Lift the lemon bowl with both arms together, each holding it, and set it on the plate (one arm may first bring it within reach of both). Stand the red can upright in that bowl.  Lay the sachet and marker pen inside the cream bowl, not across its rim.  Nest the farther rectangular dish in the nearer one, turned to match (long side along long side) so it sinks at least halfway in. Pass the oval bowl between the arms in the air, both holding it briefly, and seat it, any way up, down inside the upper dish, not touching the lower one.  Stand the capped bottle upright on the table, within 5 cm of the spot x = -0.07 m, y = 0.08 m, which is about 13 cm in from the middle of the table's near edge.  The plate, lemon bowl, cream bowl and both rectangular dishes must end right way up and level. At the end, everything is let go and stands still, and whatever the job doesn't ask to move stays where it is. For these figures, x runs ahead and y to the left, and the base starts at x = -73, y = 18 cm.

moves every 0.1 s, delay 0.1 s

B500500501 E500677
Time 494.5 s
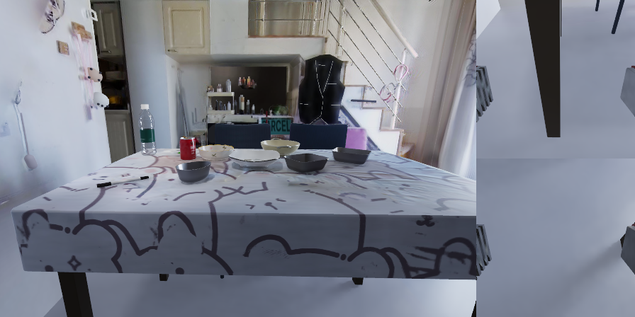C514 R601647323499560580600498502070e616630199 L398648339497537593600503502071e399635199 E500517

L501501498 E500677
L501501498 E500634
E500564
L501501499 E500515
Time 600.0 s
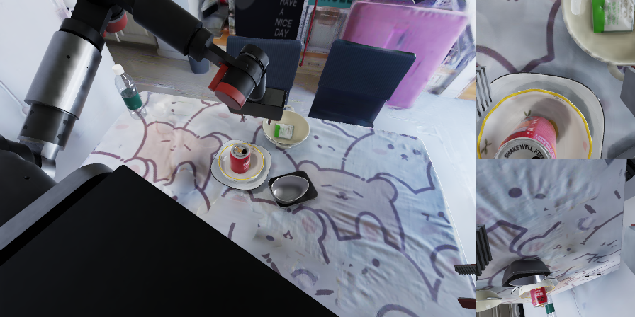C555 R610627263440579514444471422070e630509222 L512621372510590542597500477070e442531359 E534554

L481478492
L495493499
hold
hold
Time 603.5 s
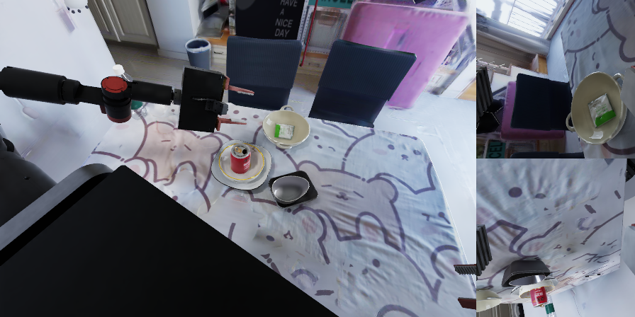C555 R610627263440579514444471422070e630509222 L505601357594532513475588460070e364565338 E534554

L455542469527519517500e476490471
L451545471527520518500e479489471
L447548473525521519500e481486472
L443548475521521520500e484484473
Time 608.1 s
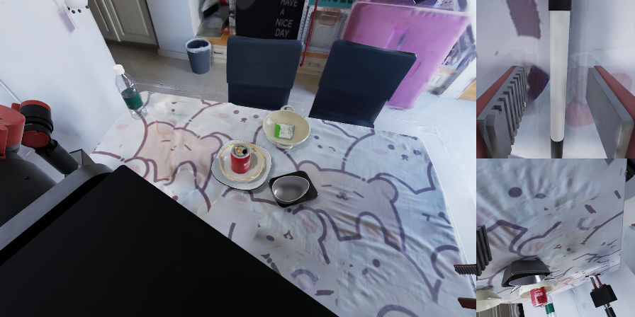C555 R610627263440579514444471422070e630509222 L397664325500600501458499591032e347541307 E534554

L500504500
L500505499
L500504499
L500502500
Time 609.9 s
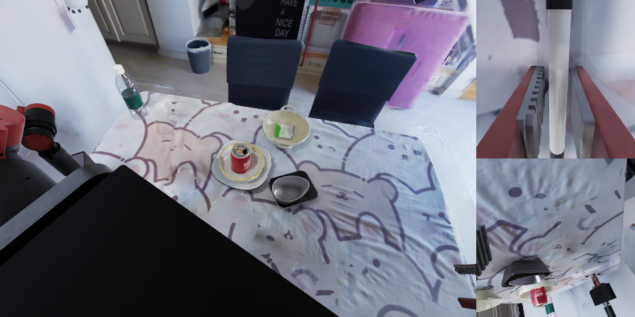C555 R610627263440579514444471422070e630509222 L397666325500600501458499591012e348542309 E534554

L500500500500500500495
L500500500500500500495
L500500500500500500495
L500500500500500500506
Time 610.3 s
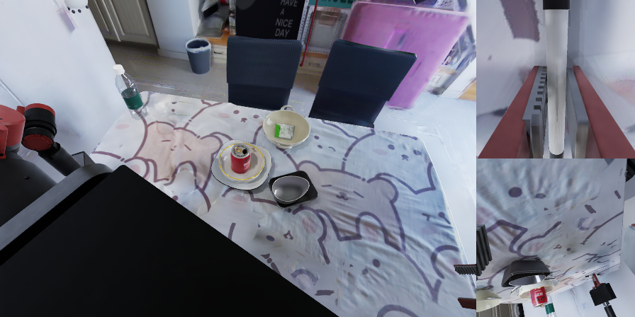C555 R610627263440579514444471422070e630509222 L397666325500600501458499591010e347542308 E534554

L500485500
L500470500
L512469506
L524475512
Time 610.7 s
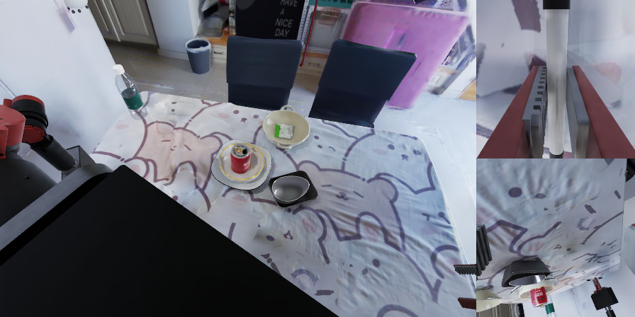C555 R610627263440579514444471422070e630509222 L397658325500600501458499591010e347539305 E534554

L531477514
L531477514
L531476514
L531476514
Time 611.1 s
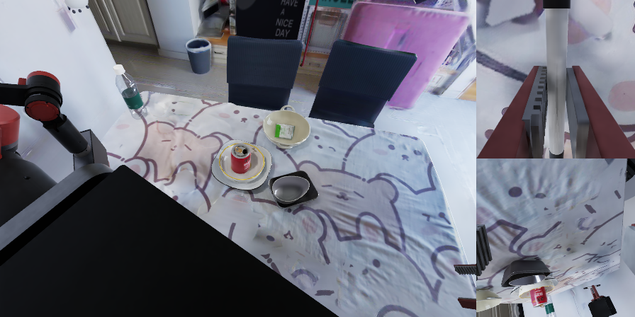C555 R610627263440579514444471422070e630509222 L410648331500600501458499591010e348547311 E534554

L531477515
L531477515
L532476514
L532476514
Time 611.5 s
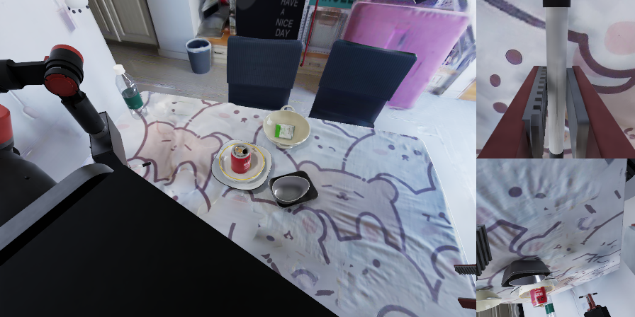C555 R610627263440579514444471422070e630509222 L422638337500600501457499590010e353559323 E534554

L519486508
L506496502
hold
hold
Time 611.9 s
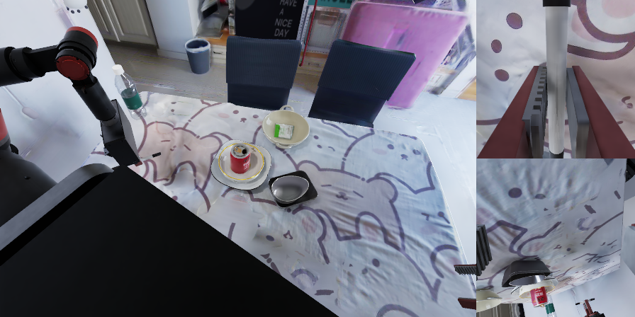C555 R610627263440579514444471422070e630509222 L429633340501600502458499591010e359565332 E534554

hold
L503500503e502501503
L511500511500497498500e506504507
L524501522501493495500e511508512
L535502530501489492500e517512517
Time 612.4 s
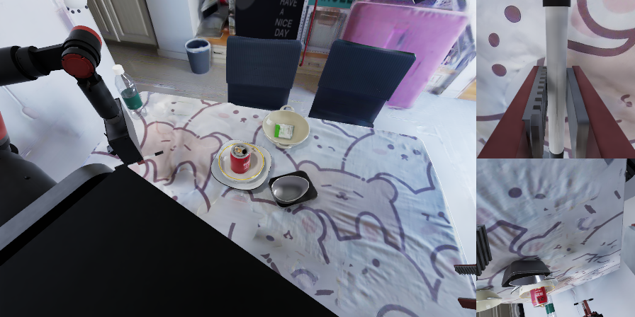C555 R610627263440579514444471422070e630509222 L432634343503600501455500589010e361566334 E534554

L545501538501487490500e523515521
L554501544501484489500e530517525
L563500547500482487500e536518527
L569499549499480486500e541519526
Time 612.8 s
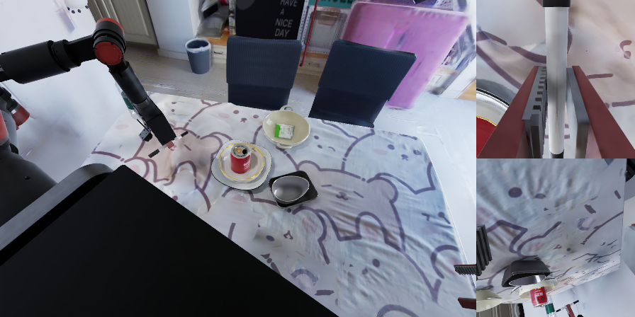C555 R610627263440579514444471422070e630509222 L452634360517598505436507577010e372573343 E534554

L573500549497479486500e547520526
L576500546496479486500e552519523
L577501542494478487500e556518520
L577503537493478488500e559517516
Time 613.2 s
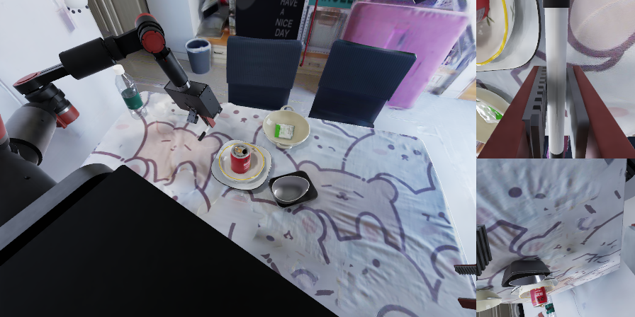C555 R610627263440579514444471422070e630509222 L482635381534593509418525551010e391581353 E534554

L575505531492479489500e559515511
L572507524491480490500e559513506
L568509518491481491500e557511502
L563511511491483493500e554508498
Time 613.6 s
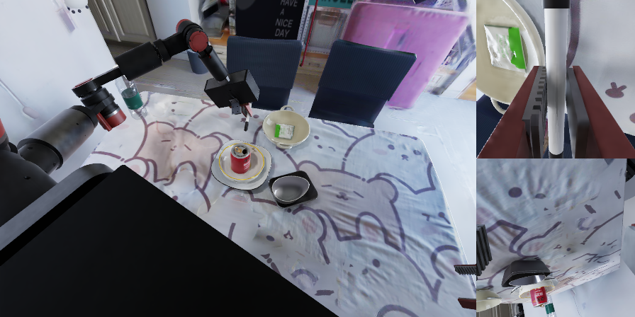C555 R610627263440579514444471422070e630509222 L513637394546588511412543519010e416587358 E534554

L556512505491485494500e550506495
L549513500492486496500e544505493
L540513497493488497500e538503492
L532510495494492498500e530502492
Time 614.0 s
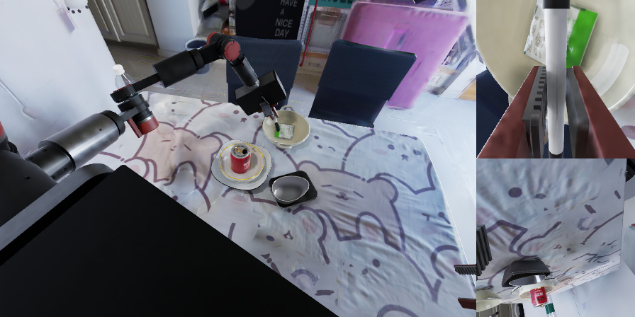C555 R610627263440579514444471422070e630509221 L535643396550586511414551492010e435589356 E534554

L523508495496494499500e522500494
L514504496498496499500e512500496
L505501499e505500498
hold
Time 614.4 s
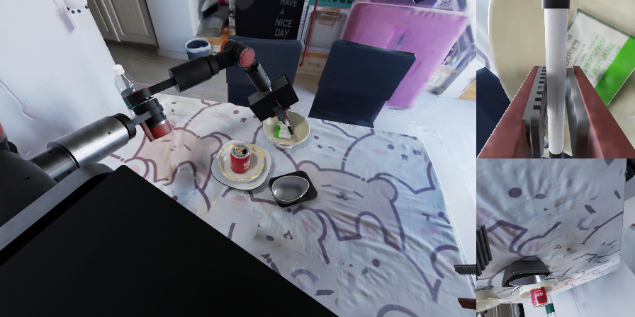C555 R610627263440579514444471422070e630509222 L543646395551585511416552483010e444590354 E534554

hold
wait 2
L500506500
L500512500
L500514499
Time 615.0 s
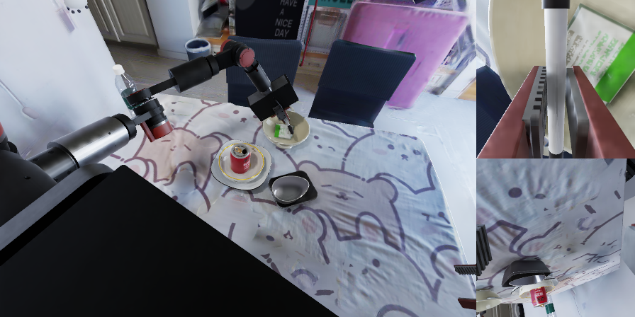C555 R610627263440579514444471422070e630509222 L543647396551585511417552483010e444590354 E534554

L500511499
L500512500
L500513500
L500514499500501500500
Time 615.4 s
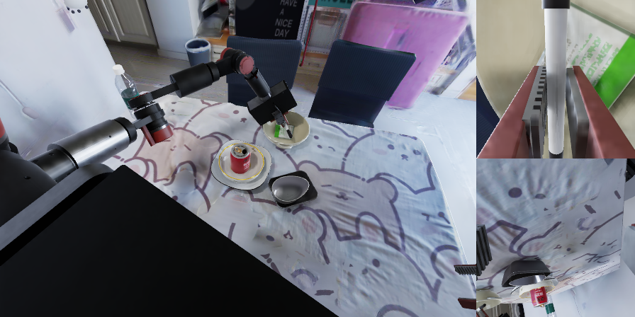C555 R610627263440579514444471422070e630509222 L543652396551585511417552483010e444592352 E534554

L500511499
L500509499
L501508500
L501505500
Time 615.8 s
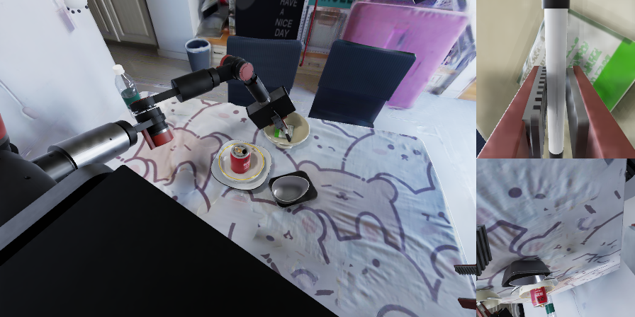C555 R610627263440579514444471422070e630509222 L543657396551585511416552484010e445594351 E534554

L500503500
L500501500499500500514
L500500500499500500513
L500500500500500500507
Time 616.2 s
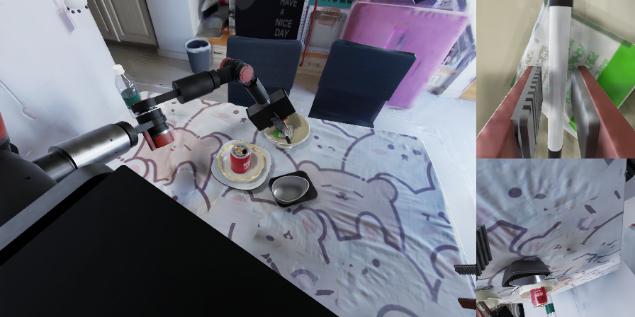C555 R610627263440579514444471422070e630509222 L544658396551585510417553483019e445594351 E534554

hold
hold
hold
L496492499
L491484498
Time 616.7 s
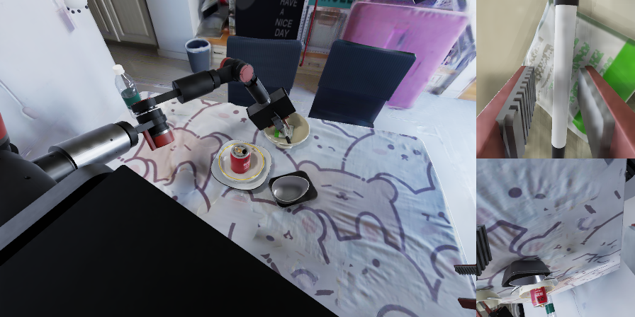C555 R610627263440579514444471422070e630509221 L543657396552585510417553483023e444594351 E534554

L488482499
L488483499
L482474501500500500540
L475465505500500500540
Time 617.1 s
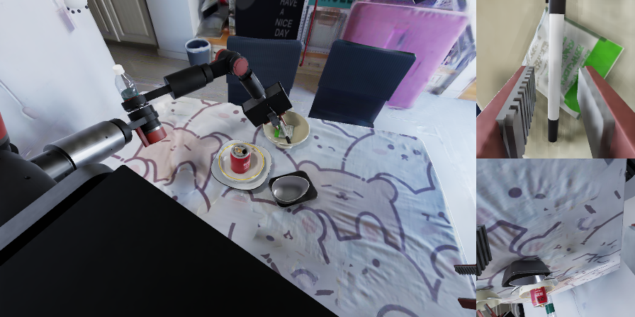C555 R610627263440579514444471422070e630509222 L538650394551585510416552483028e438593353 E534554

L472462507501500500538
L472463506500500500526
L472463507500500500513
L473462507
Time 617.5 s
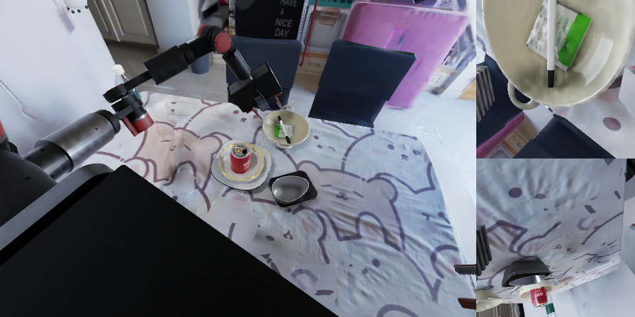C555 R610627263440579514444471422070e630509222 L527635396551585510416552484069e429589357 E534554

L473462506
L473462506
L472462506
L473462506
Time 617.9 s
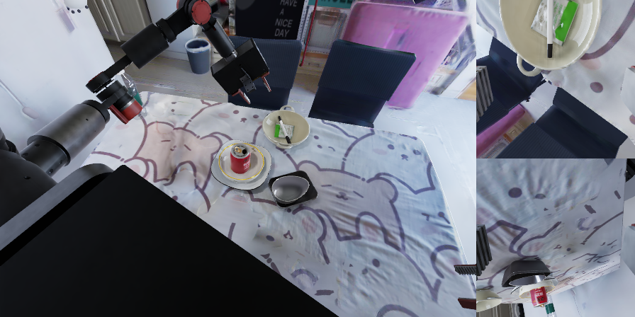C555 R610627263440579514444471422070e630509222 L515619399551585510416552483070e421583360 E534554

L473462506
L473462506
L484478504
L496493501
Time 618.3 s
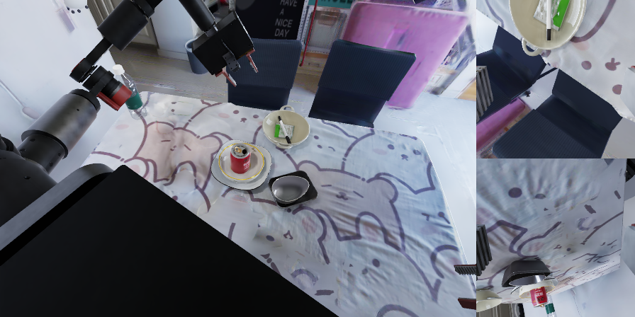C555 R610627263440579514444471422070e630509222 L505604401551585510417552483070e415577362 E534554

hold
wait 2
L496500503499497501500e498498500
L483500511497491502500e492494501
L466501522494484503500e484489501
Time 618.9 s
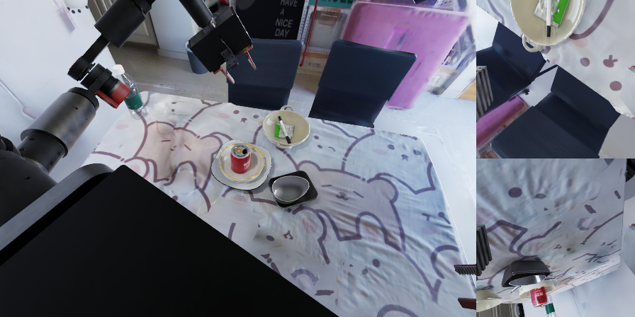C555 R610627263440579514444471422070e630509221 L503603402550586511417551480070e414575362 E534554

L450500532492476504500e476484500
L434499536490469505500e470481498
L421497537488464504500e465480495
L411496535487459502500e461480492
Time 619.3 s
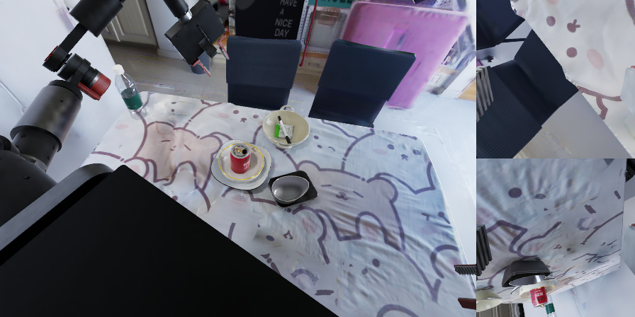C555 R610627263440579514444471422070e630509222 L479604415540590517430541442070e403569361 E534554

L404496530487456500500e458481488
L400496523486454499500e458483485
L400497514486454497500e461485482
L406498505487456496500e462489480
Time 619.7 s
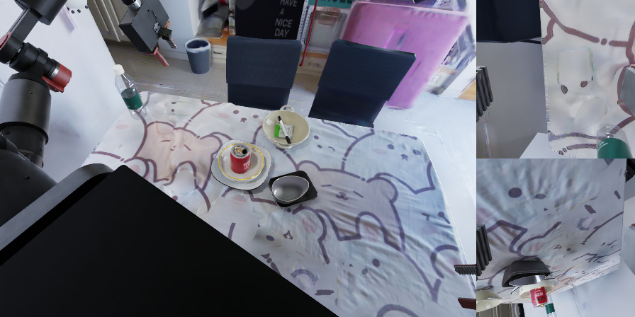C555 R610627263440579514444471422070e630509222 L439603426528594519483524404070e387561356 E534554

L414500498488458495500e467492479
L425502493489463494500e471496480
L439504490491470494500e477498483
L456503491493478496500e483499487
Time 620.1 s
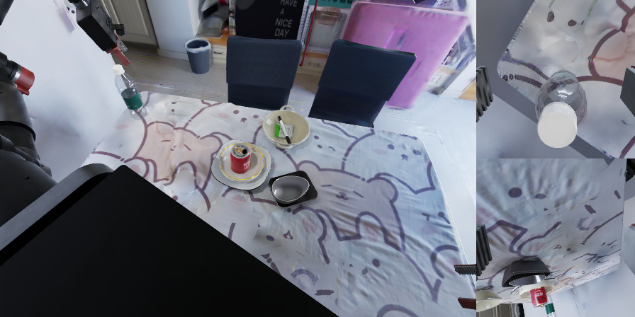C555 R610627263440579514444471422070e630509222 L404604424524595518541506409070e374558348 E534554

L475502494496487498500e491499493
L491500498499495499500e496500497
hold
hold
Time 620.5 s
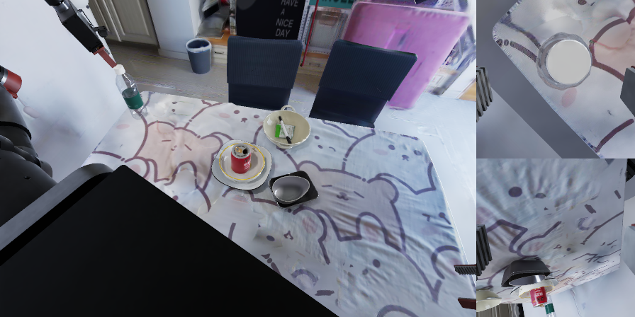C555 R610627263440579514444471422070e630509222 L395604422524596517556500417070e370558345 E534554

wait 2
L502503499500500500495
L504507498500500500495
L504508498500500500493
L504508498500500500493
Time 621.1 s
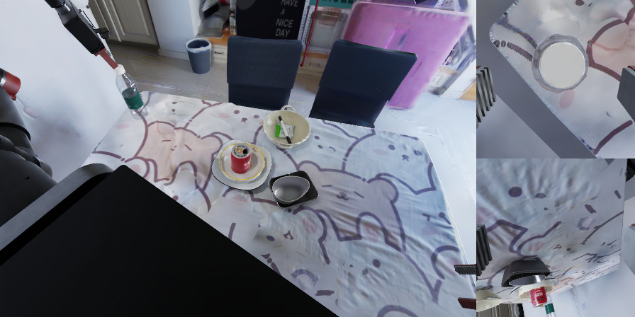C555 R610627263440579514444471422070e630509222 L396606421524596516556500417066e369559344 E534554

L503507498500500500493
L502505499500500500493
L501505500500500500493
L501505501500500500493
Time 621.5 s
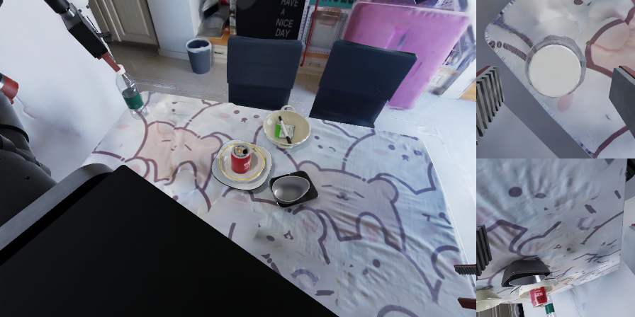C555 R610627263440579514444471422070e630509222 L397608421524596517556500417057e368560343 E534554

L502505501500500500495
L502505501
L501505501
L500504501
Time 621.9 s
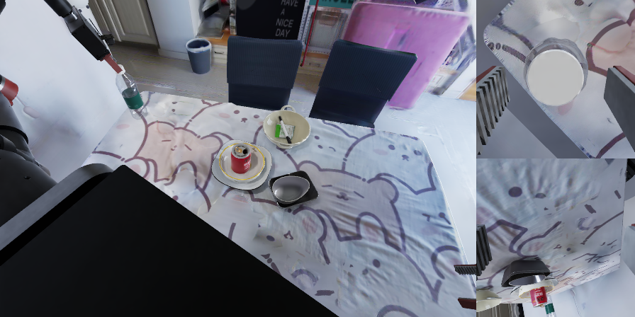C555 R610627263440579514444471422070e630509222 L398610421525595517556500417052e368560343 E534554

L501503500
L501503500
L501504501
L501504501
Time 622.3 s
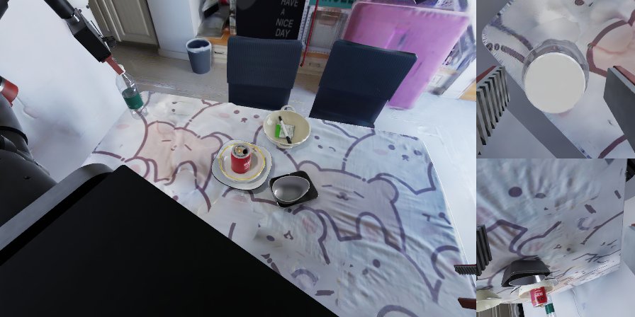C555 R610627263440579514444471422070e630509221 L398612421525595517556500417052e368561343 E534554

L501504501
L501504501
L501504500
L501504500
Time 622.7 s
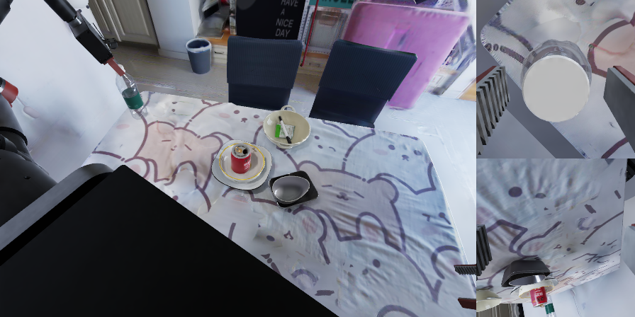C555 R610627263440579514444471422070e630509221 L399614422525595517556500417052e368561343 E534554

L501503501
hold
hold
hold
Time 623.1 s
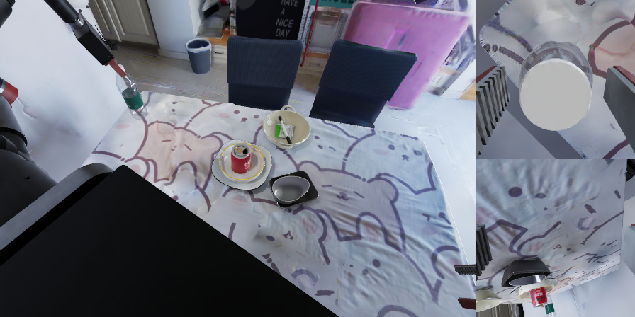C555 R610627263440579514444471422070e630509221 L399615422525595517556500417052e368561343 E534554

hold
L500500500500500500494
L500500500500500500494
L500500500500500500488
L500500500500500500488
L500500500500500500488
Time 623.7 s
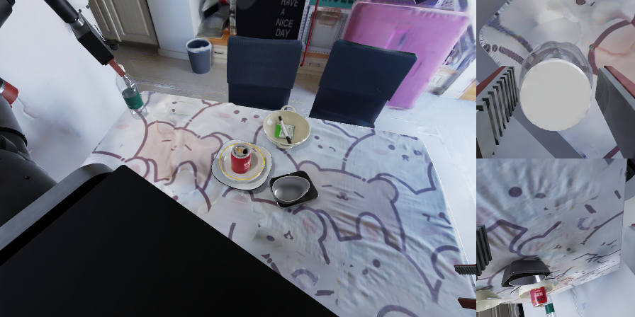C555 R610627263440579514444471422070e630509221 L399615422525595517556500417040e368561343 E534554

L500500500500500500488
L500500500500500500488
L500500500500500500488
L500500500500500500488
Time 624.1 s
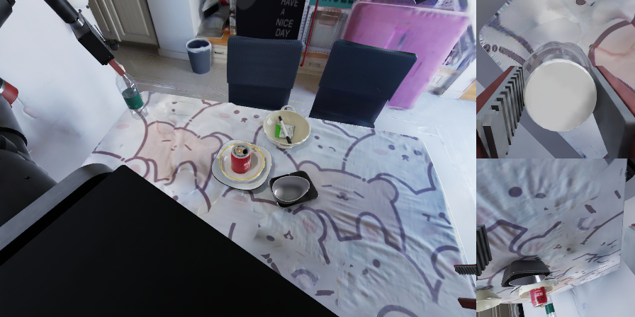C555 R610627263440579514444471422070e630509221 L399615422525595517556500417034e368561343 E534554

L500500500500500500494
L500500500500500500494
L500485500500500500494
L500470500500500500504
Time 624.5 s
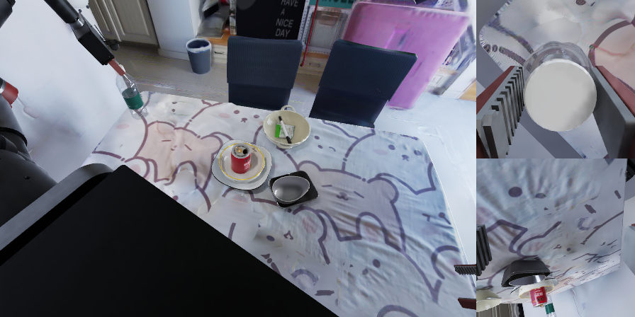C555 R610627263440579514444471422070e630509221 L399614422524596517556500417034e368561343 E534554

L509466489
L519468477
L521470472
L520471472
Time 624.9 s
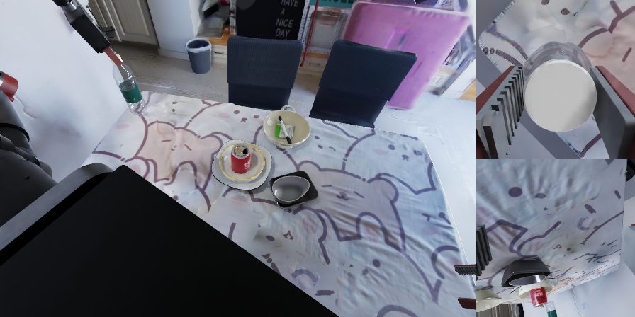C555 R610627263440579514444471422070e630509221 L404601416524596517556500417034e368559343 E534554

L511483485
L502495497
hold
hold
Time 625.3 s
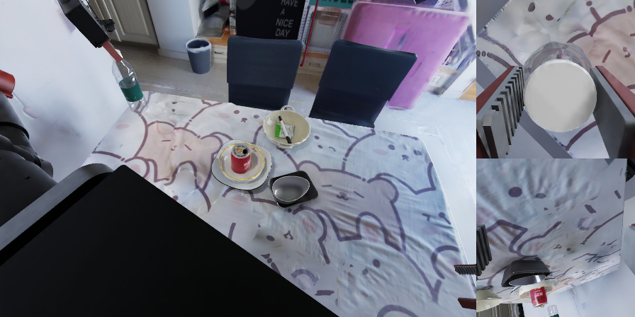C555 R610627263440579514444471422070e630509221 L409595410525595517556500417034e368558343 E534554

hold
L521500499500505500500e506497506
L558503493500514500500e516493515
L566504489500515500500e518493516
L534502493500507500500e510496508
L507500499
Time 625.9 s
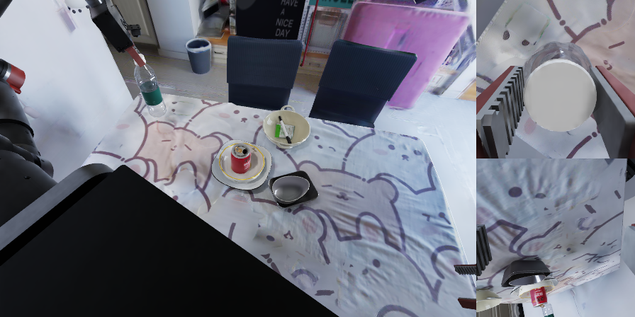C555 R610627263440579514444471422070e630509221 L427597407526596512542500409034e372557347 E534554

hold
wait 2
L511497499501503499500e503498502
L542489497505511498500e512493509
L582480489509522496500e525486518
